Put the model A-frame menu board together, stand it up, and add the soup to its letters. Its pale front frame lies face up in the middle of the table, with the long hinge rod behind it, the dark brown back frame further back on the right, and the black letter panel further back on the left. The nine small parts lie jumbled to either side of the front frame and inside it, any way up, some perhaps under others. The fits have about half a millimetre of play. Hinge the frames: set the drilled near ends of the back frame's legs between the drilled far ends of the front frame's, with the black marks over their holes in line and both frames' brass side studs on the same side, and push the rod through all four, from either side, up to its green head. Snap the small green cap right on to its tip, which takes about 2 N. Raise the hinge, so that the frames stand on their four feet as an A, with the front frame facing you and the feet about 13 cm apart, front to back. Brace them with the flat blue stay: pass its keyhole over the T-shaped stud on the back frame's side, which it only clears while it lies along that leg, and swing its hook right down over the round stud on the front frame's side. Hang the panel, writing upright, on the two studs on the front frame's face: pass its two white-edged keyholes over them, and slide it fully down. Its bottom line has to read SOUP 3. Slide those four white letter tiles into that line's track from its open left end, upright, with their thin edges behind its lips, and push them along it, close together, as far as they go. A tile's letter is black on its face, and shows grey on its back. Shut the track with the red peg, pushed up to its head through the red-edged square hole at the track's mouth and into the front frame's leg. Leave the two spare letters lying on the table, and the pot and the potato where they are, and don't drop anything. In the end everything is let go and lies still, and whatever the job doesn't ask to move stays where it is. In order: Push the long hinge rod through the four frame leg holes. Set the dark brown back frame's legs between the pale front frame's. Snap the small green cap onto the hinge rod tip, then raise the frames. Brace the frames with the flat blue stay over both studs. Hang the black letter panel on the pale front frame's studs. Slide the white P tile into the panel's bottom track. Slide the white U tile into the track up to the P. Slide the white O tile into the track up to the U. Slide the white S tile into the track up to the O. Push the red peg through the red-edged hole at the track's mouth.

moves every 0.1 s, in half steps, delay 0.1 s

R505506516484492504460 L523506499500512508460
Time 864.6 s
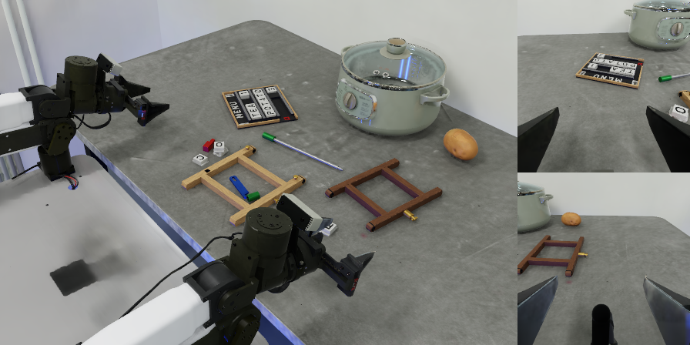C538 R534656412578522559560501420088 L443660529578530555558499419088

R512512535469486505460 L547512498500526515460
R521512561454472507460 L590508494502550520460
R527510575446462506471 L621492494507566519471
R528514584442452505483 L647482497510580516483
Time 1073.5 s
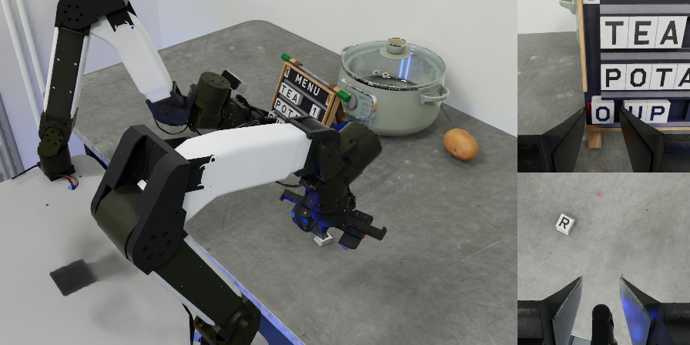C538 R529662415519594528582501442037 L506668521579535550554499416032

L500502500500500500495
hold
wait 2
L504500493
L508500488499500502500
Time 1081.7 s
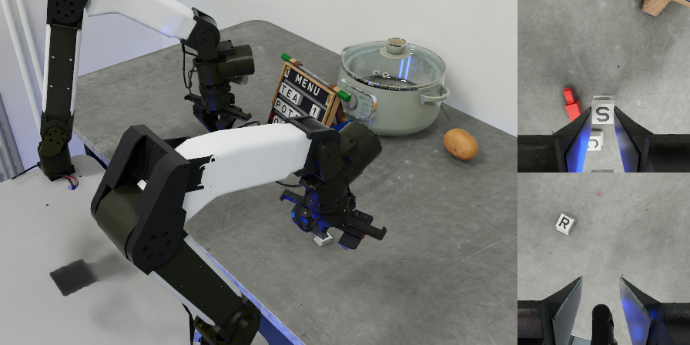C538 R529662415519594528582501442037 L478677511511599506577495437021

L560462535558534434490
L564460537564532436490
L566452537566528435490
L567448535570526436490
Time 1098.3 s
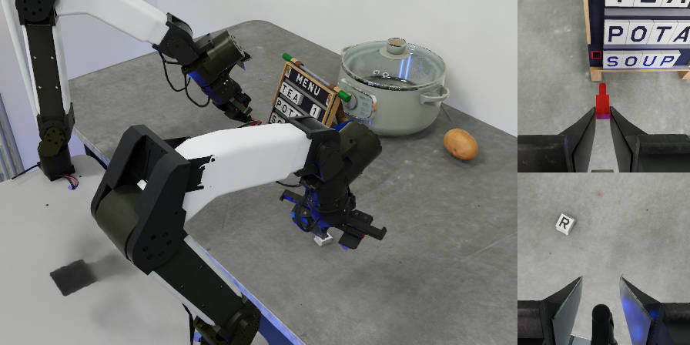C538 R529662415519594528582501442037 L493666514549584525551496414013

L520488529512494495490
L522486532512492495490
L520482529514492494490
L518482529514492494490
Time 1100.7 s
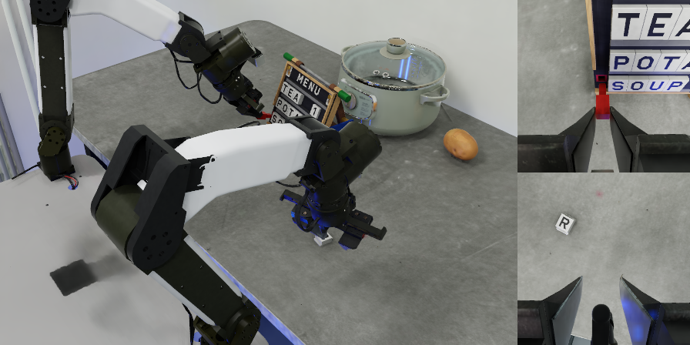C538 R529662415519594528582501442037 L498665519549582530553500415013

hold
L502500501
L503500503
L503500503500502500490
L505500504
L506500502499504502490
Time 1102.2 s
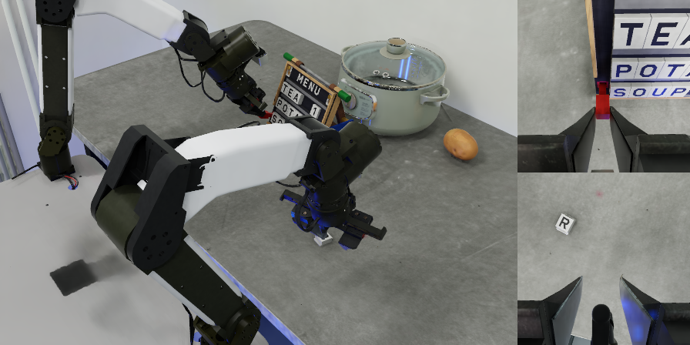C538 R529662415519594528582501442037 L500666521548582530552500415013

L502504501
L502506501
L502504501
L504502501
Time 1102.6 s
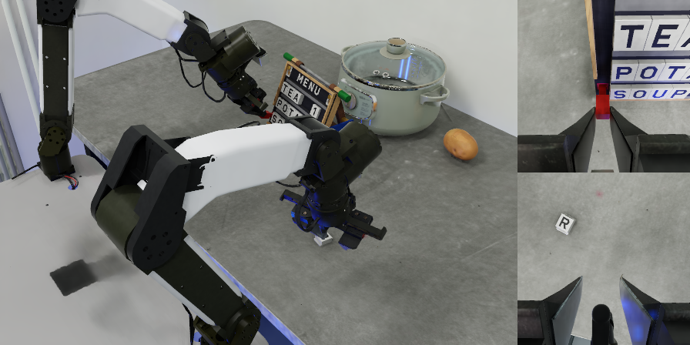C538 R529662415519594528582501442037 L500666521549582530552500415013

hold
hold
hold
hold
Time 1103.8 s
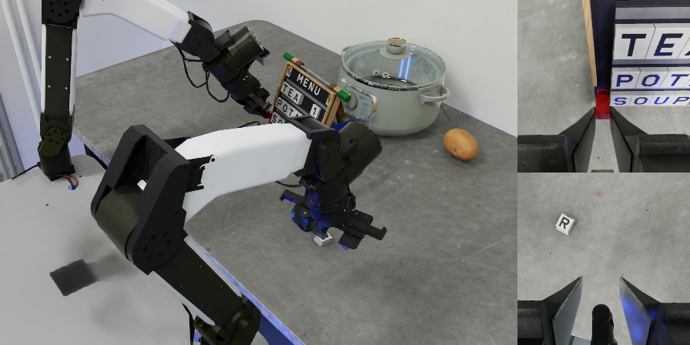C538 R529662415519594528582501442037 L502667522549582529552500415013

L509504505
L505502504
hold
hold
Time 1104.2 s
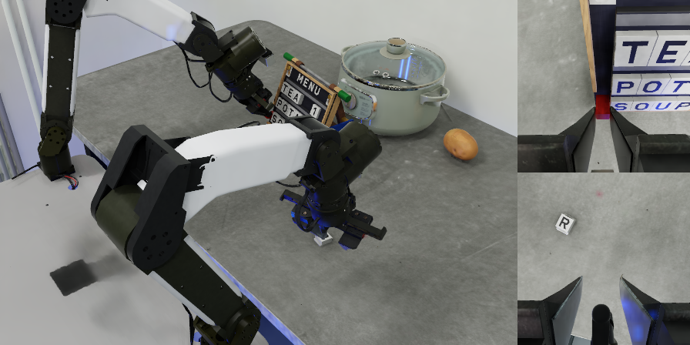C538 R529662415519594528582501442037 L503667523549582529552500414013

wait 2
L502500501500500500514
L502500501500500500506
hold
L502496501
L502496501
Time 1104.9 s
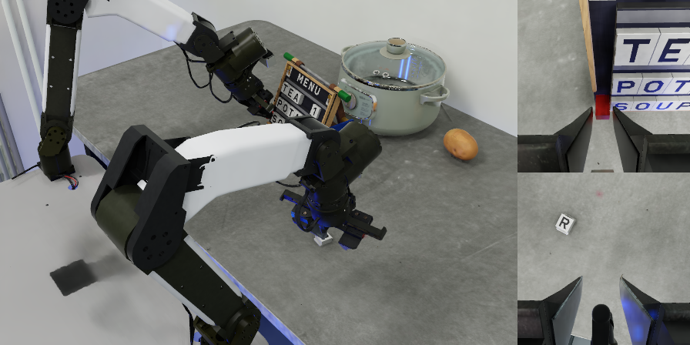C538 R529662415519594528582501442037 L503668523548583529552500414019

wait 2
L486492491
L470486482
L454478471
L449478468
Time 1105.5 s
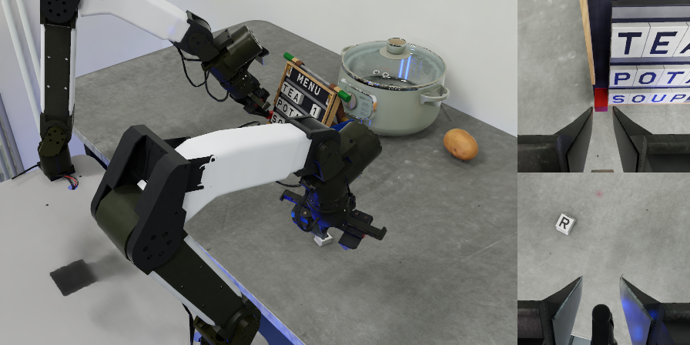C538 R529662415519594528582501442037 L502666521549582529551500414019

L463488478
L462484476
L451476468
L456476472
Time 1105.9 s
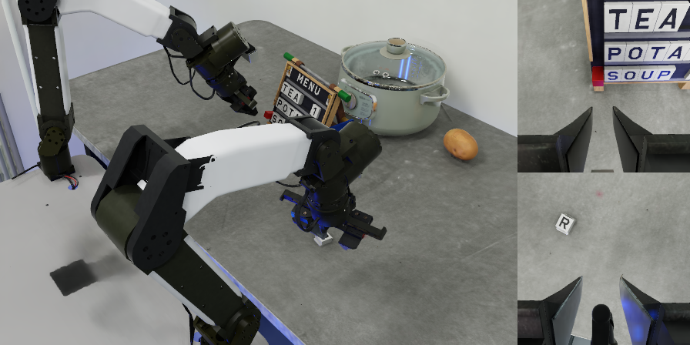C538 R529662415519594528582501442037 L494661515550582529551499414019

L471488485
L479500493
L481498492
L485498495
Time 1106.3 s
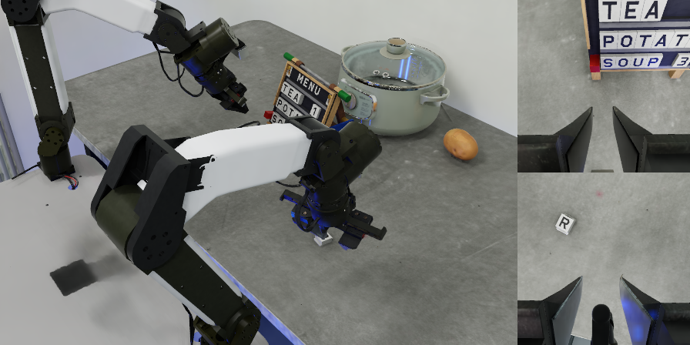C538 R529662415519594528582501442037 L490658512550582529551499414019

L487500496
L488502498
L492502500
L493504502
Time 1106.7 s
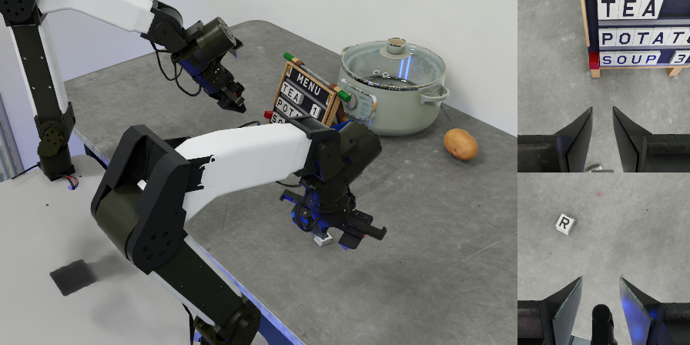C538 R529662415519594528582501442037 L489657511550582529551499414019

L493504502
L493504502
L493504502
L494502500
L496500501
hold
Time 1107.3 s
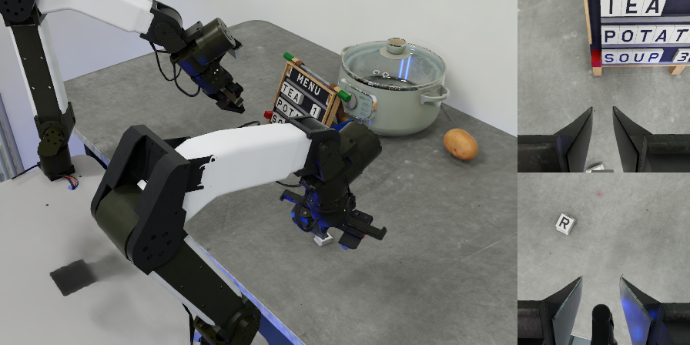C538 R529662415519594528582501442037 L488657511549582529552500414019

hold
hold
hold
hold
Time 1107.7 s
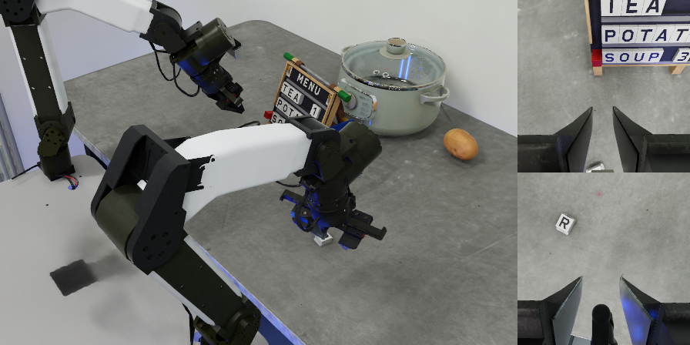C538 R529662415519594528582501442037 L488657511549582529552500414019

hold
hold
hold
hold
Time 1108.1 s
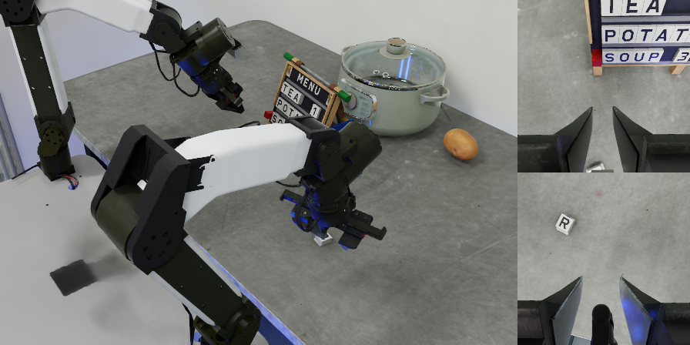C538 R529662415519594528582501442037 L488657511549582529552500414019

hold
hold
hold
hold
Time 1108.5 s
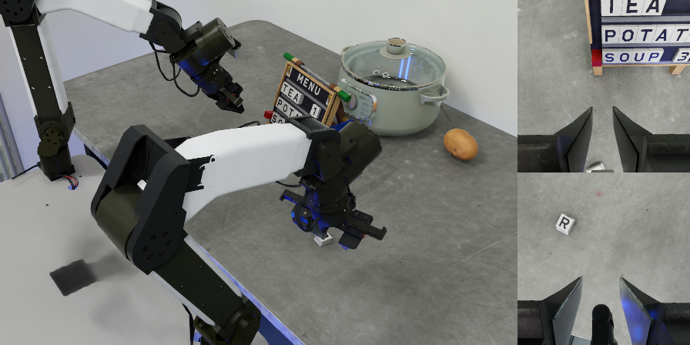C538 R529662415519594528582501442037 L488657511549582529552500414019

done
